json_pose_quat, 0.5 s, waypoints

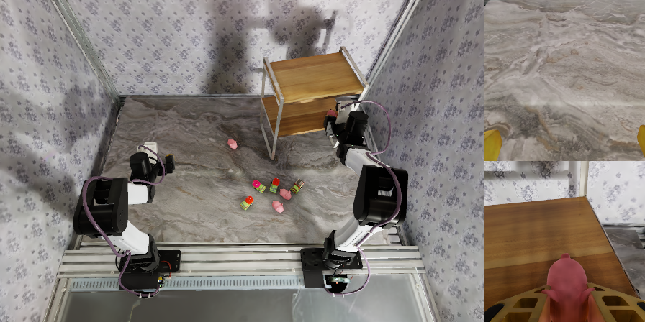R 480 -351 180, 93 5 -37, 5 -100 -1, 22. L 378 329 70, 87 5 -48, 5 -100 -1, 93. Camera -167 0 959, 51 -1 -86, -1 -100 0
{"right": {"position": [0.480, -0.351, 0.180], "rotation": [0.017, -0.827, -0.018, -0.561], "gripper": 0.022}, "left": {"position": [0.378, 0.329, 0.070], "rotation": [0.018, -0.861, -0.019, -0.508], "gripper": 0.093}}

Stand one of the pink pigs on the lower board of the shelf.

{"right": {"position": [0.480, -0.352, 0.179], "rotation": [0.014, -0.824, -0.016, -0.566], "gripper": 0.040}}
